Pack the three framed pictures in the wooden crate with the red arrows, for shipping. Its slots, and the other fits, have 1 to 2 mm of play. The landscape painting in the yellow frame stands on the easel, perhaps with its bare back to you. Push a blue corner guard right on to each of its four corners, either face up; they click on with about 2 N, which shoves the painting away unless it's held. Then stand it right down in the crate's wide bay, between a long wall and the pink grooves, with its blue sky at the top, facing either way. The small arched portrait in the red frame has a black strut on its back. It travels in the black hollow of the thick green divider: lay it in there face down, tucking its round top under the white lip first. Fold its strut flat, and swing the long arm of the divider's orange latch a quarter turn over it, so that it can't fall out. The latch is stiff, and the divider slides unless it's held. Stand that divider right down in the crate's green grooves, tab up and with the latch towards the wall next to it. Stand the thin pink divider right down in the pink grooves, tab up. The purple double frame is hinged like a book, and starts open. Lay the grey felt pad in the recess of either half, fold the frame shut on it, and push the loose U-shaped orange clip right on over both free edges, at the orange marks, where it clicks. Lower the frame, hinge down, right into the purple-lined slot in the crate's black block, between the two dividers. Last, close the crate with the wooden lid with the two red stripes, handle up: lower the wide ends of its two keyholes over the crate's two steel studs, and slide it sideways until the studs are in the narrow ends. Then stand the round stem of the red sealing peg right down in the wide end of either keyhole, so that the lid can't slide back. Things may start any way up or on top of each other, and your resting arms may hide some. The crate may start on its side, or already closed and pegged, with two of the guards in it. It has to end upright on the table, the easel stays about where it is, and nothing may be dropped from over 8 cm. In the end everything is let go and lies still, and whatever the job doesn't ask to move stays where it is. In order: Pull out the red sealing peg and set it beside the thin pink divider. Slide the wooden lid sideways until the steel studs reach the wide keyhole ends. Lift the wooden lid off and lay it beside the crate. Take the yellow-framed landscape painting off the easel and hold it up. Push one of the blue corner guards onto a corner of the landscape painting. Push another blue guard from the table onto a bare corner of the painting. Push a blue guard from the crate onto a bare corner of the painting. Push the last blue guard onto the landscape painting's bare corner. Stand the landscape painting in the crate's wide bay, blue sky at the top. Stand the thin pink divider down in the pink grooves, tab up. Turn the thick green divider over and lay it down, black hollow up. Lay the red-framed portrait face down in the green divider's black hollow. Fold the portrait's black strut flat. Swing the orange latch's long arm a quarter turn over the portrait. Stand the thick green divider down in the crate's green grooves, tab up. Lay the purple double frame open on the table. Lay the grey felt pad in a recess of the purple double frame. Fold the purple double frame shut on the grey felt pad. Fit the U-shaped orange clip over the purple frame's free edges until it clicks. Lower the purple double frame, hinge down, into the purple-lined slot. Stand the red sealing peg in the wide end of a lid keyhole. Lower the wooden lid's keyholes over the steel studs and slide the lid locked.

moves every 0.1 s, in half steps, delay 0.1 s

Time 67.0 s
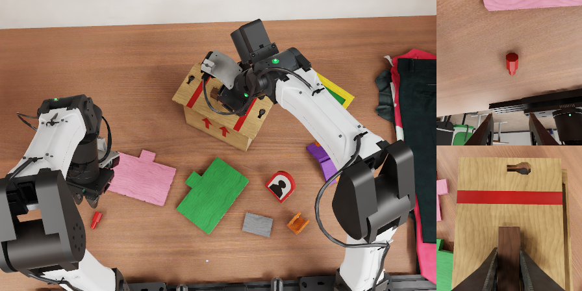C570 R506688347455586525547499588018 L431705288484587453595502470032

hold
hold
hold
hold
R495496504501500502490
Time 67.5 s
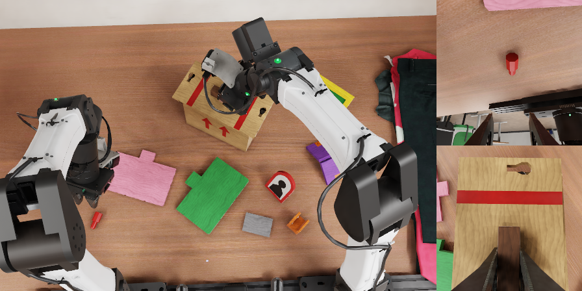C570 R506687348454585525547499588018 L431705288484587453595502470032

R494488507503500503490
R497472512503502505490
R499458516503506507490
R511442537500516513490
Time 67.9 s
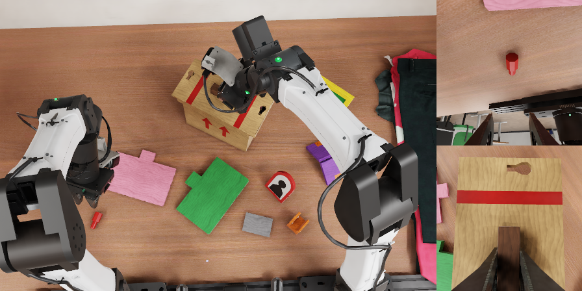C570 R506685349454585527547498588018 L431705288484587453595502470032

R522438552496522520490
R532422569497530526490
R537426575496532529490
R541444580494530529490
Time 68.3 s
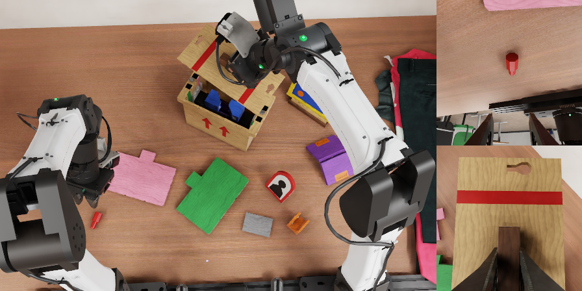C570 R511667358449577538559499581018 L431705288484587453595502470032

R544462585491528528490
R540504583488522521490
R533538582487514515490
R526560574486510509490
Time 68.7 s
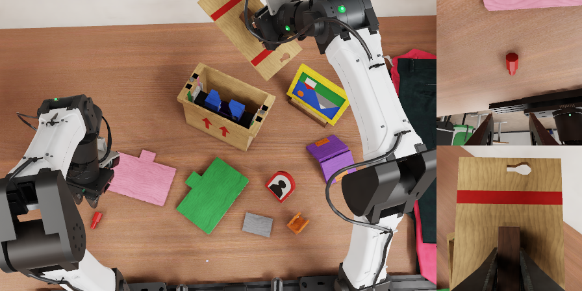C570 R521654373446568550571505570018 L431705288484587453595502470032

R514590564486502502490
R505606553487496495490
R499616549489492490490
R494598536491490491490
